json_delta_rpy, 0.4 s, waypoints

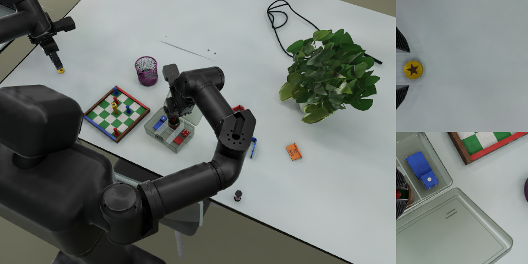R 477 -78 85, 15 30 -94, 75 -66 -9, 11. L 506 491 46, 1 1 -100, -50 -87 -1, 37. Camera -166 -492 1236, 46 23 -86, 44 -90 0

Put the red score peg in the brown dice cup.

{"right": {"position": {"x": -1.7, "y": 0.1, "z": -10.9}, "rotation": {"roll": 0.0, "pitch": 0.3, "yaw": 0.0}, "grip": 0.00}, "left": {"position": {"x": 1.2, "y": -2.5, "z": -19.8}, "rotation": {"roll": -0.4, "pitch": 0.4, "yaw": 0.1}}}
